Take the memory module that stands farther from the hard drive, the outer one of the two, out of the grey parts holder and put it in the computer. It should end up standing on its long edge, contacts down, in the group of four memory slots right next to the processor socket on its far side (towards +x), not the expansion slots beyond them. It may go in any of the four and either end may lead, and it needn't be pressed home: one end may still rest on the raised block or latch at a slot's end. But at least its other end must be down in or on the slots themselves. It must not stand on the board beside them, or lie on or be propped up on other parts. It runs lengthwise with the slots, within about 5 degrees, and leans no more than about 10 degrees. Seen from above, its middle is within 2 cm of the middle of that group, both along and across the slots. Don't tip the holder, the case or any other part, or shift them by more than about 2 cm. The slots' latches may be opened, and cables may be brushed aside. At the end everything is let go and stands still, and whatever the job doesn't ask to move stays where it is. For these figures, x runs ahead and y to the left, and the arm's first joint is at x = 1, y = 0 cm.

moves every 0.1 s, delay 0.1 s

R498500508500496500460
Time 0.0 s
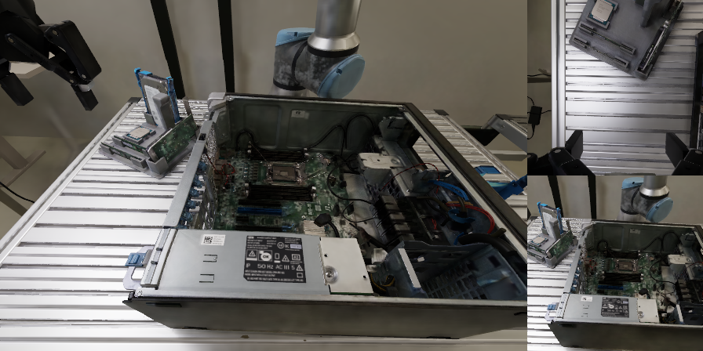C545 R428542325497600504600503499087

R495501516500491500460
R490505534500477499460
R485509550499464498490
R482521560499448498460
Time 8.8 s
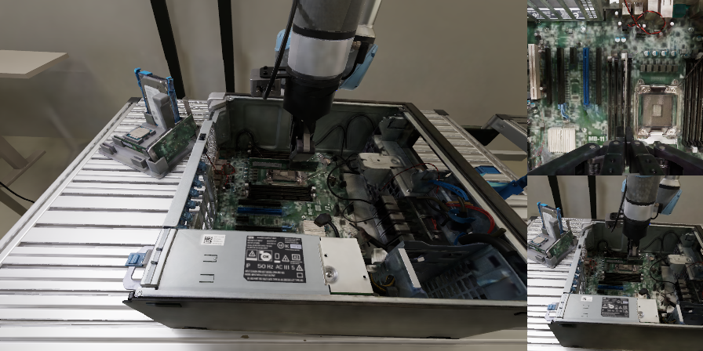C545 R519569327500600500505500600004

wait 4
R500508500500499500496
R499517500
R499527500
R499534500500498500496
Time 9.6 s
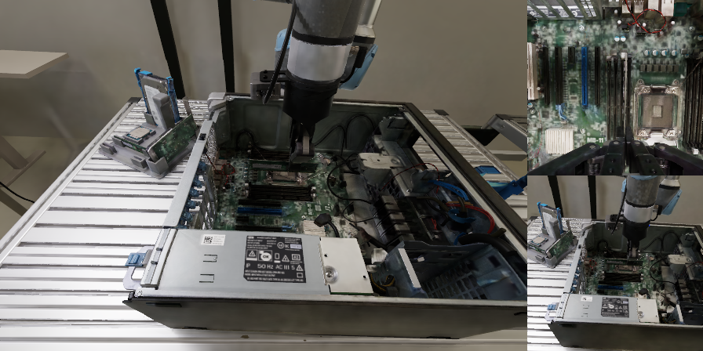C545 R519571327500600500504500600004

R499534500
R500531500
R500522500
R500514500
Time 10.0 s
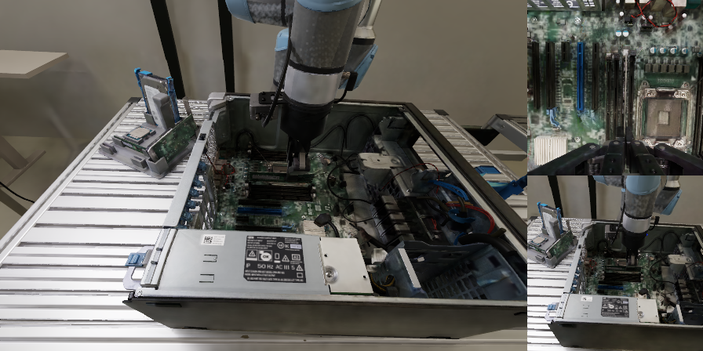C545 R518580327500600500503500600004

R500508500
R500504500
hold
hold
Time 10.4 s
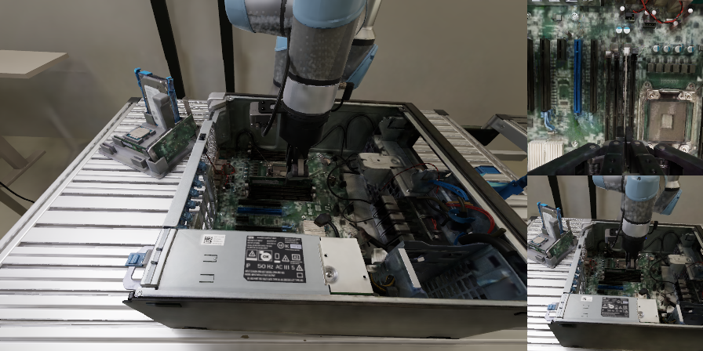C545 R518582327500600500503500600004

hold
hold
hold
hold
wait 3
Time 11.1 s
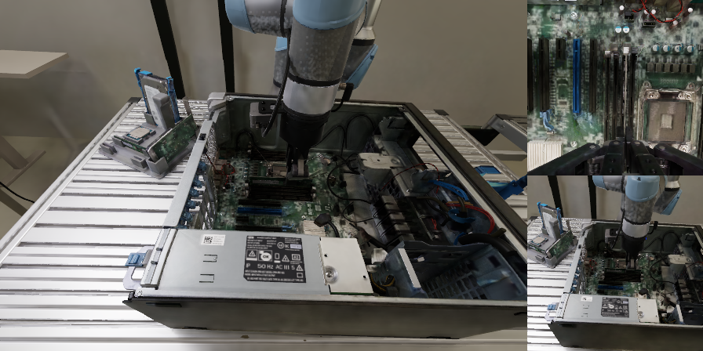C545 R519582328500600500502500600004

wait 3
R500501500
R500503500
R500504500
R500505500
R500506501
R500506501
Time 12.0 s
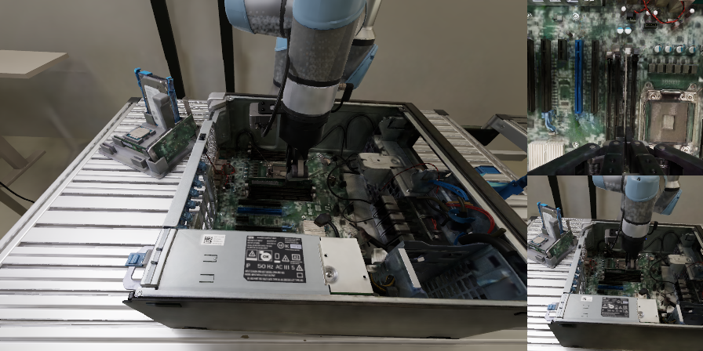C545 R518582327500600500502500600004

R500506501
R500506501
R501507501
R501507501
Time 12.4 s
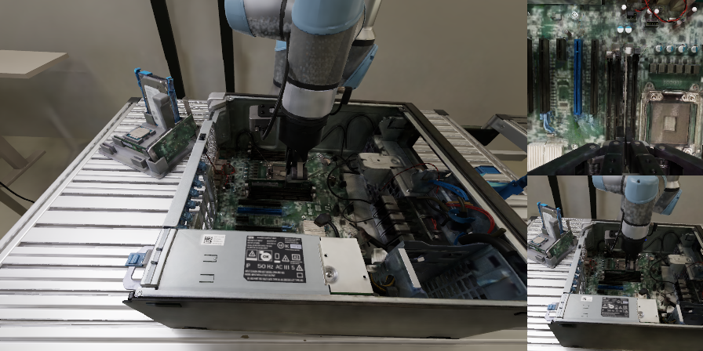C545 R518584327500600500503500600004

R501507501
R501507501
R500507501
R500506501
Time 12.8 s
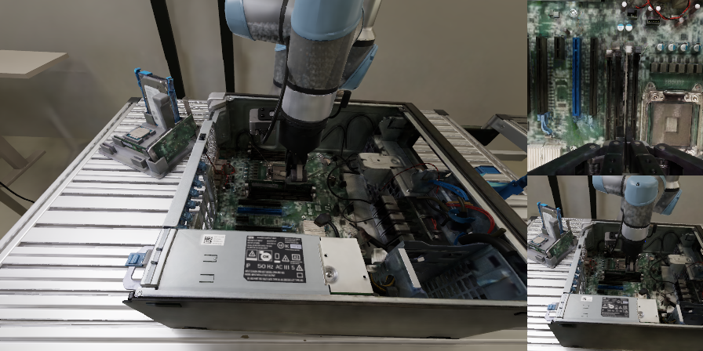C545 R518585327500600500503500600004

R500505501
R500503501
R500500500
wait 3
R500500500500500500514
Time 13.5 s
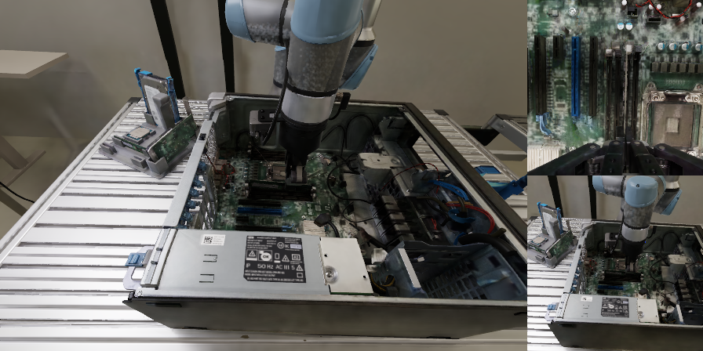C545 R518585327500600500503500600003

R500500500500500500506
R500500500500500500506
R500500500500500500506
hold
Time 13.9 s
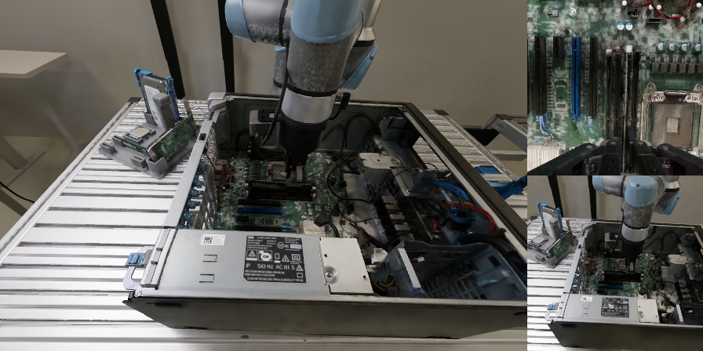C545 R518585327500600500503500600011

hold
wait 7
R500497500
R500494500
R500486500
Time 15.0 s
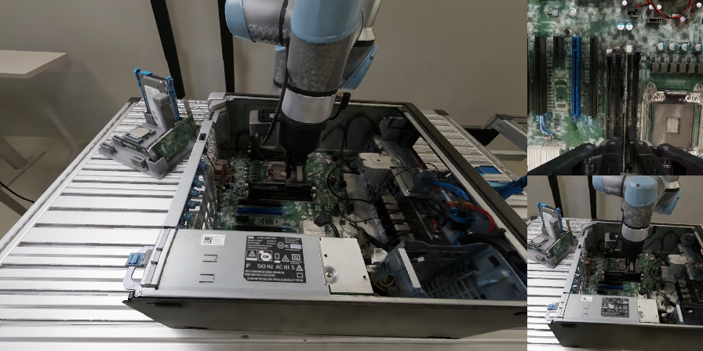C545 R518585327500600500503500600009

R500479499
R500468499
R500459498
R500456498
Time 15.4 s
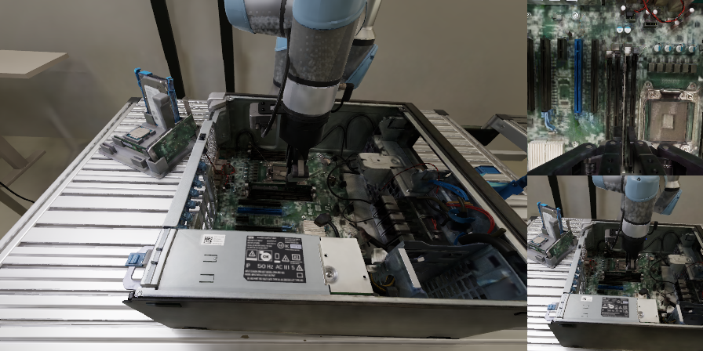C545 R518580327500600500503500600009

R500454497
R500465498
R500476498
R499486499
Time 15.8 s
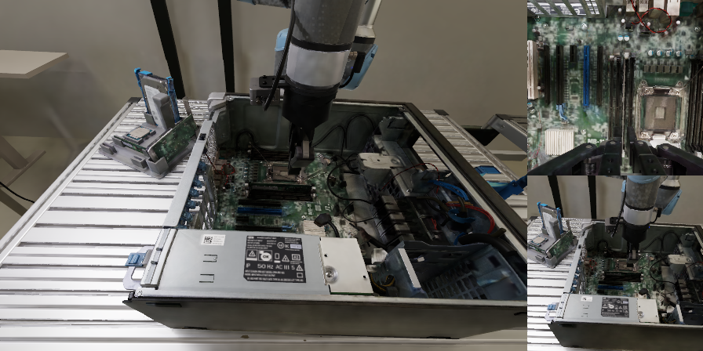C545 R519570327500600500503500600009

R499493499
R499496499
R499498499
hold
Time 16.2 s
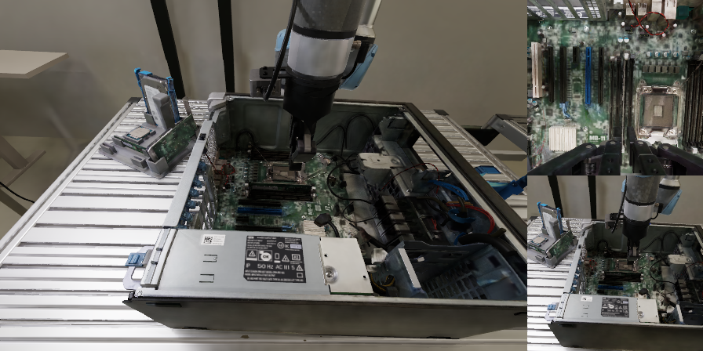C545 R518569326500600500503500600009

hold
hold
hold
R500491500500500500540
R500482500500500500540
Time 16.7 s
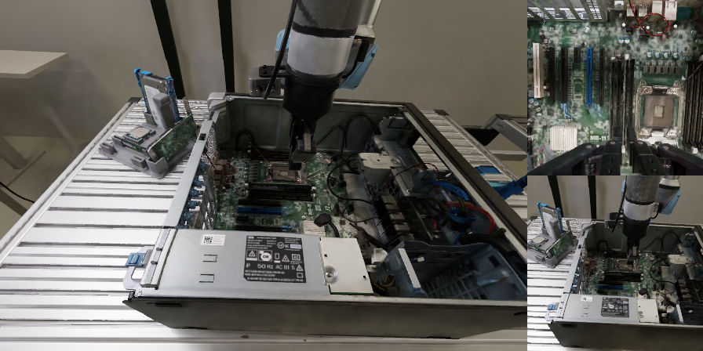C545 R518568326500600500503500600009

R500465500500500500540
R500451500500500500540
R501449501500500500540
R501452501500500500529
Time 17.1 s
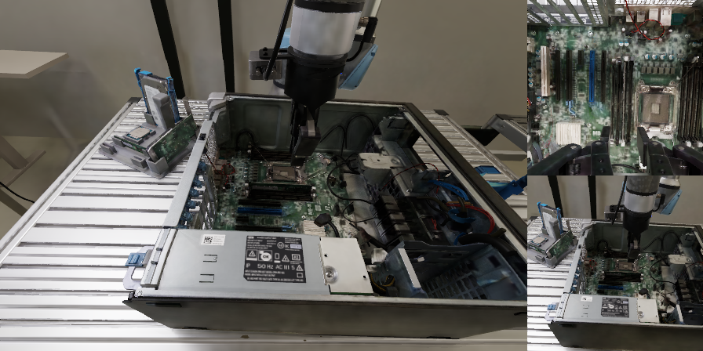C545 R518560326500600500503500600046

R501465501500500500515
R501478501500500500511
R500488500500500500506
R500494500
